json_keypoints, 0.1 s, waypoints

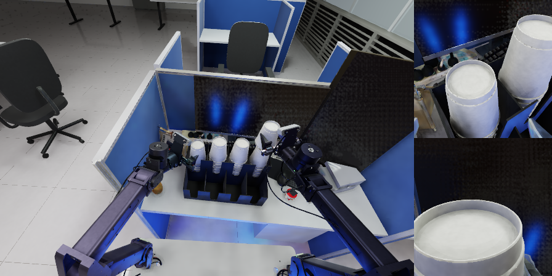R 415 -169 380, 91 42 -2, 42 -91 1, 72. L 364 163 290, 78 -50 -38, -54 -84 1, 87. Camera -83 69 869, 68 3 -74, 7 -100 3
{"right": {"points": [306.5, -218.8, 383.5, 396.1, -126.7, 380.0, 434.7, -210.4, 381.0]}, "left": {"points": [270.1, 223.4, 335.2, 334.9, 118.3, 290.4, 392.4, 208.3, 289.8]}}

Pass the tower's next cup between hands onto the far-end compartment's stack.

{"right": {"points": [307.5, -221.6, 367.3, 401.0, -135.1, 364.4, 434.6, -213.7, 364.6]}, "left": {"points": [270.1, 225.8, 333.8, 337.4, 121.5, 290.3, 393.4, 213.3, 289.9]}}
